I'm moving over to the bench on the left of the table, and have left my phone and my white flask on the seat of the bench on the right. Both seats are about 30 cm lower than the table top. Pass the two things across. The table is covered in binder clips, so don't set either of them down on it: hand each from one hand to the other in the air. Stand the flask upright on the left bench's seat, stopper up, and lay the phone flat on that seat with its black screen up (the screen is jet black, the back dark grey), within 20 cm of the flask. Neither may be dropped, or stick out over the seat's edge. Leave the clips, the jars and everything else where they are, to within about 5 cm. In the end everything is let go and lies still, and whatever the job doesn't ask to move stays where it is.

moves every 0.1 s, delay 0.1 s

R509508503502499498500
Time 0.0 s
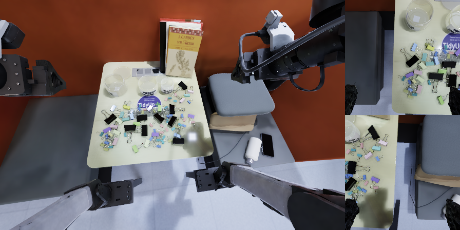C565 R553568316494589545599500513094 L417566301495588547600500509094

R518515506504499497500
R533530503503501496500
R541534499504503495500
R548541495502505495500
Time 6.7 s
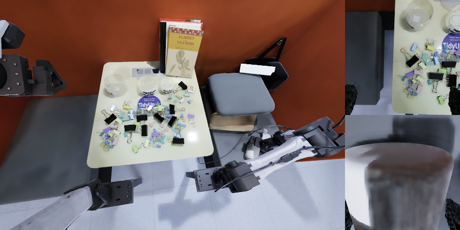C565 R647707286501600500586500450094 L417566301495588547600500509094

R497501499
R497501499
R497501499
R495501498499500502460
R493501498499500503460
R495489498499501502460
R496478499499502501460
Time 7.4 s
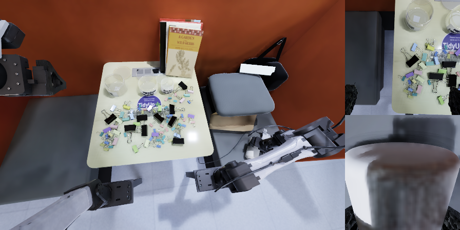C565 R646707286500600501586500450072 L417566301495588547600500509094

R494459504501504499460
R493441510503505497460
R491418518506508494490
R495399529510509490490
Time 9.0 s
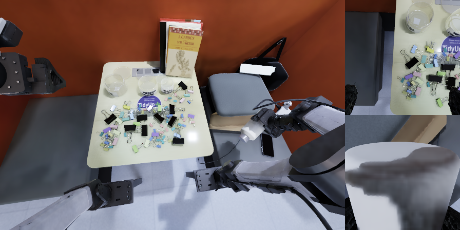C565 R603630304506593537569523431072 L417566302496587549599498513094

R433426531526506516490 L536505506518486470500
R430428532527505518490 L540498505521485467500
R426432533527504520490 L539493507521486465500
R424434533527503522490 L538493509519487462500
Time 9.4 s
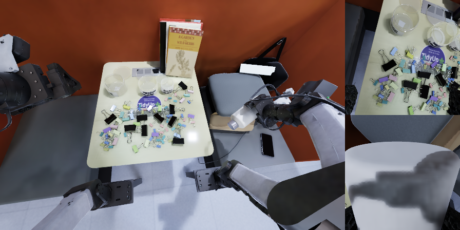C565 R583613312498585553562543434072 L426572301508581558592471527094

R420437532526502525490 L536493510517489461500
R419438533527502526490 L535493509515491460500
R416441533526501529490 L534492508513493459500
R414442532525500531490 L534490508512494459500
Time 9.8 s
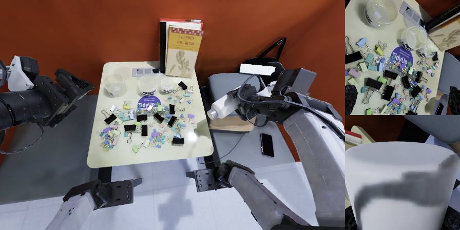C565 R558605318481576562551562440072 L436576301526569568571439535094

R412444531523499533490 L533489508510496459500
R411445530522499535490 L532488507508497459500
R410446528520498536490 L532489506505500459500
R410447529519498536490 L533491505503502459500
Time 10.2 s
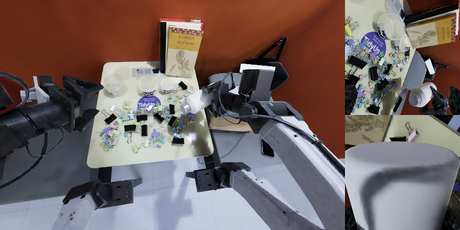C565 R529605321458566562535575444072 L444580301544554572539416539094

R415450529517497534490 L532494507501502461500
R419451527517496532490 L532496509499501463500
R431450525517497528490 L535497511500503470500
R437449523517497525490 L536498513501504476500
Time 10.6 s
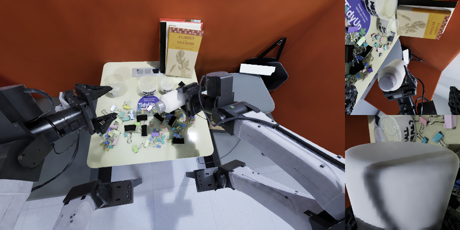C565 R504610323442559556522578441072 L453586303559540570505412547094

R449448521517497522490 L535497512502505484500
R456449519516497519490 L530498511501506490500
R469443519518499517490 L517494510503503495500
R476438520519499516490 L506492508504500497500
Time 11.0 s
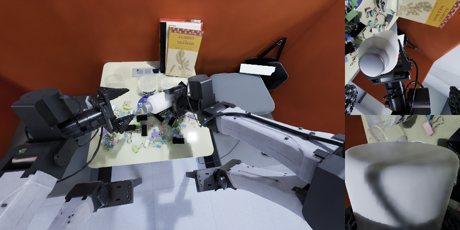C565 R492615324436557551519576438072 L465590304569534563494415552094

R481434521521500516490 L501491505505499499500
R482434521521500515490 L500493503504499499500
R482435520520499515490 L500494502504500499500
R483437519520499514490 L501494502504500500500
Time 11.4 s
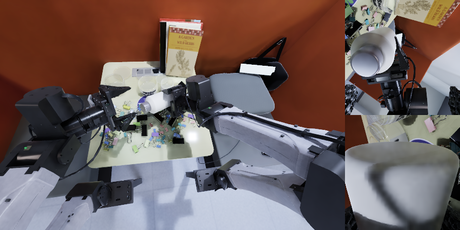C565 R491614324435556552517577438072 L465589305570532564493414551094

R483438518519499514490 L501495501503500500500
R485442516519499513490 L501495501
R488451513516499511490 L500497500
R492463509513499508490 L500498500
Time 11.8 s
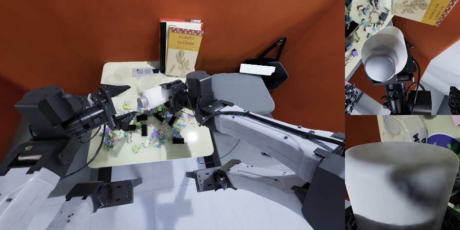C565 R488607327432548556512582444072 L465589306570531565492413549094

R495477506508499505490
R497489503505499503490
R498495501503499502490
R499498500
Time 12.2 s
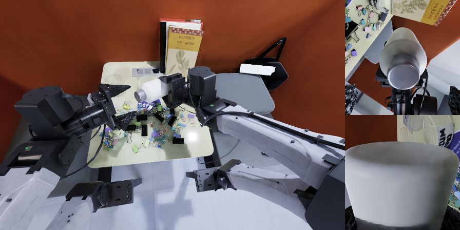C565 R487599329430539560508587452072 L465588306570530565492413549094

hold
R500503499
R501505499
R501505499
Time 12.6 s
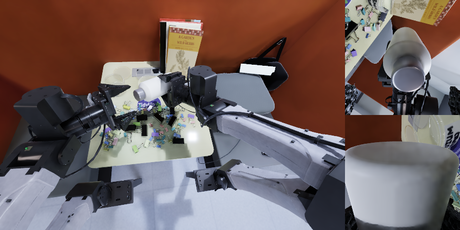C565 R487598329429537560507588454072 L465588306570530565492413549094

R501505499
R502505499
R502505499
R501505499
R501505499 L503497511503499500500
R502505499 L505494522505498501500
R502505499 L510497528505498501500
R501505499 L512499530504498500500
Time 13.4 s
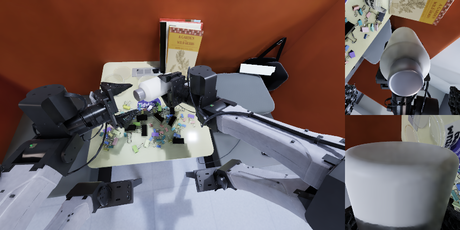C565 R486598329429537560507588454072 L468590309570531565494413548094

R501505499 L515497528504498500500
R501504499 L517497527504499500500
R501504499 L516496525503499499500
R501503500 L514495523503499499500
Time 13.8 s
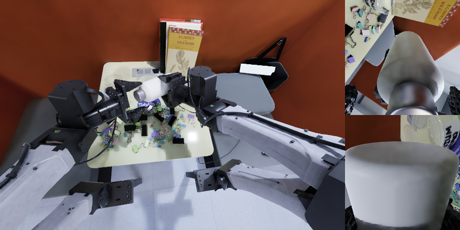C565 R487598329429537560507588453072 L473593314570532564495413549094

L510495519503498499500
L509495516502499499500
L505494512
L502493511
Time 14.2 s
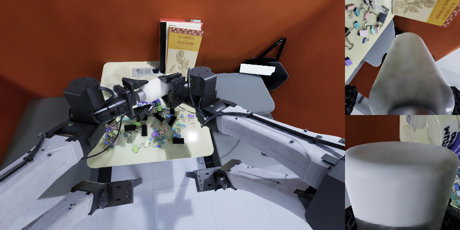C565 R487599329429538560507588453072 L477595317571532563495413550094

L500492509
L500492508
L501493508
L501493508
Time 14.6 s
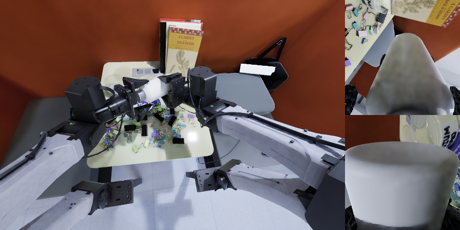C565 R487599329429538560507588453072 L478594318571532563495413549094

L500494506
L500496503
hold
hold
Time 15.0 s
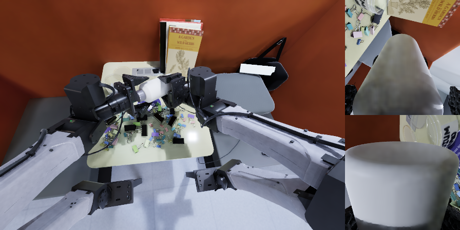C565 R487599329429538560507588453072 L478593319570530564494412548094

hold
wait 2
L500501500500500500460
L500501500500500500460
L500499500501500500460
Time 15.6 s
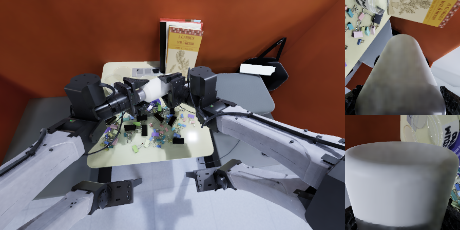C565 R487598329429537560507588453072 L478593319570531564494413548074

R500502499 L500498501501500500460
R500502499 L500498501501500500460
R500502499 L500498501501500500460
R500502499
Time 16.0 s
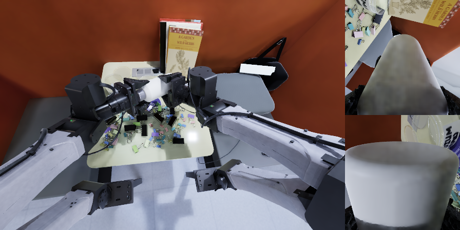C565 R487598329429537560506588453072 L478593319570531564494413549072

R500502499
R500502499
R500502499
R500502499
R500502499
R500502499
R500502499
R500502499
R500502499
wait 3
R500502500499500499523
R500501500499500499523
R500501499499500499520
R500502499 L501494498
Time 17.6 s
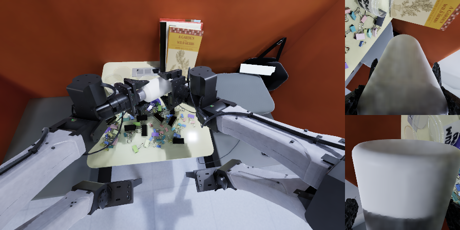C565 R487598329429537560507588454093 L477595320569533564494414550072

R501503499 L502492497503502499490
R501503499 L502492497503502499490
R501507497497499498500 L502492497503502499490
R501510495496498497500 L502492497503502499490
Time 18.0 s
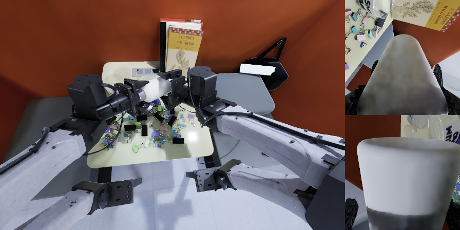C565 R487598329429538560507588453093 L477595320569533565494414550072

R508507487496497497500 L503500494500503501490
R515504480497495496500 L503507490497504502490
R532502474500496494500 L492506485496502504490
R546507471501496491500 L482503481496501506490
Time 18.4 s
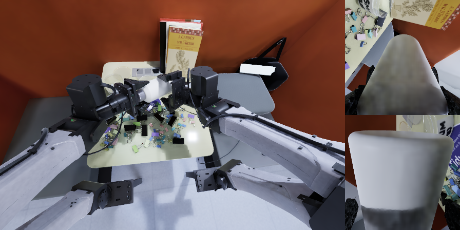C565 R488597326428539557511588453093 L477595319569533564496413550072

R563520469501498487500 L468495475497499509490
R569529467500499484500 L456491473498497511490
R573534467500499482500 L445489468495494512490
R573536468501498480500 L441486465493493513490
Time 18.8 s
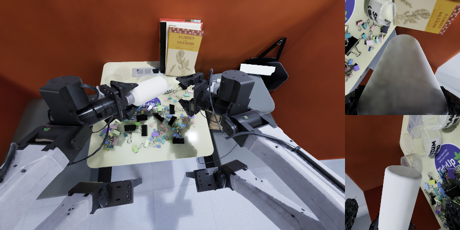C565 R507593319433540563518591462093 L466591314563538568501412548072

R574539471501499478500 L437489461489491514490
R573542471500498478500 L437494458486491514490
R573542473500498476500 L437505455482492514490
R573537476501497475500 L438512453479493513490
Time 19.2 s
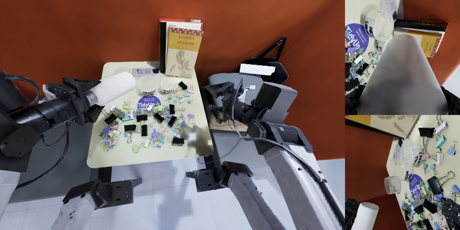C565 R536597314450548572535587466093 L440581307541547578507413549072

R572532480502494473500 L437518457478494514490
R573525484504492471500 L436521462478496514490
R573528484503490470500 L434528465478496513490
R573530482503490470500 L430531467478494512490
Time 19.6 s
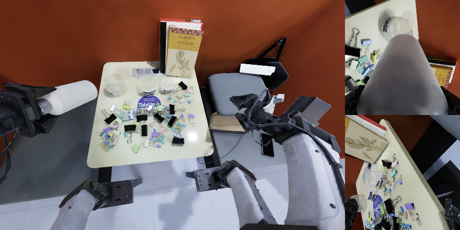C565 R565606310471560575557574463093 L412580298516564576517423561072

R571531481502489471500 L432540470477493510490
R571534480500490472500 L433545472476492508490
R570539479498490474500 L439554476475493505490
R572542478497491474500 L438558480476492505490
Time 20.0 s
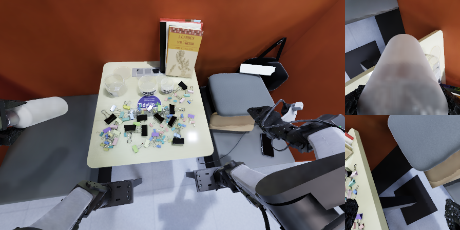C565 R590615304485566573576555466093 L387590291497578562520439577072

R572547476496492476500 L443564484477493504490
R570550475495493478500 L447568486477494503490
R566554473494494481500 L454574488476495501490
R564556472494495483500 L460580488475495498490
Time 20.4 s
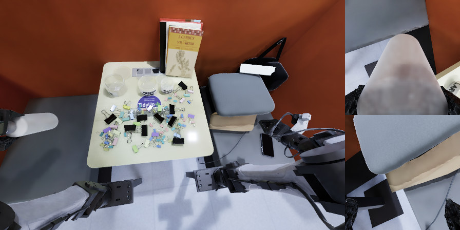C565 R613629296496571570588536469093 L368608289488588545519458589072

R560559470494495485500 L466583487475496495490
R557562469495495486500 L469583486475498493490
R551565469495496489500 L471581487476499492490
R547567468495496491500 L473580487476500491490
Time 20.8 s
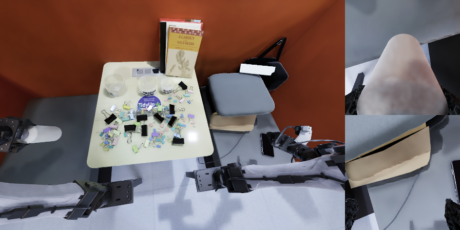C565 R634645288505575566594519471093 L355632288489596526515476596072

R544569468495496493500 L477580486478500490490
R542570468496496494500 L482582484478500488490
R539572468497497496500 L486578485481500489490
R536573469497498498500 L489575486483500489490
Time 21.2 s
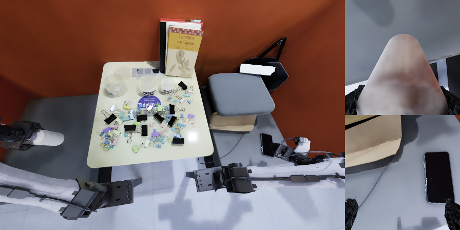C565 R652664280511576564596507474093 L342655291492599514515488598072

R532571472498499499500 L500566482485500490490
R528569475498500501500 L510559479487499490490
R520563480499501502500 L522549474487499488490
R515560483499502503500 L527543472487499487490
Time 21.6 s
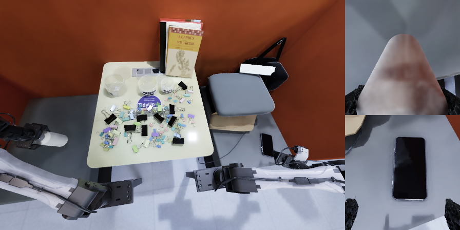C565 R670682272518576563597497476093 L335672294492599510516491598072

R501552491499502506500 L527533473487499488490
R492548497499501508500 L525525473488499489490
R483537498500502509500 L524520474488499489490
R479530497500502510500 L525519474488499489490
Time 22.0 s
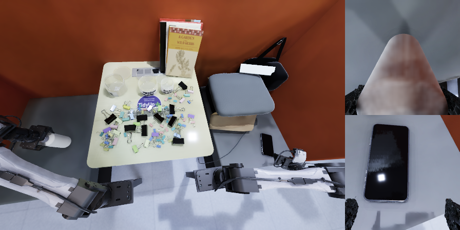C565 R678692271521575562597492477093 L335676294494599509517492598072

R476525495500502510500 L526519473488499489490
R477525495500502510500 L528521472488498488490
R477525495500502510500 L528519474488499488490
R477525495500502510500 L526514477490499489490
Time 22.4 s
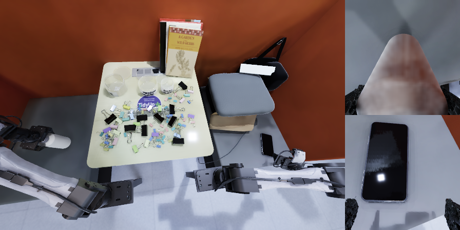C565 R678693271521575562597492477093 L335679292494600506516495599072

R479522497500502509500 L522507482492499490490
R483514498500501508500 L518501487495499492490
R489506498500501505500 L515500491496499493490
R494502498500501504500 L513500493497500495490
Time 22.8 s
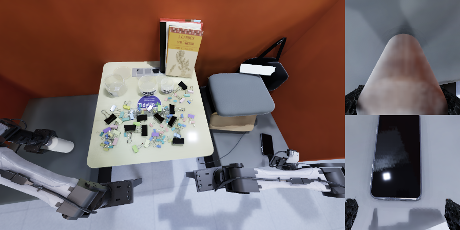C565 R674699271517576562597498476093 L338681289498600501516499599072

R496501498 L510499496498500496490
R497501498 L506500497
R499501498 L504499499
R500500499 L503499500
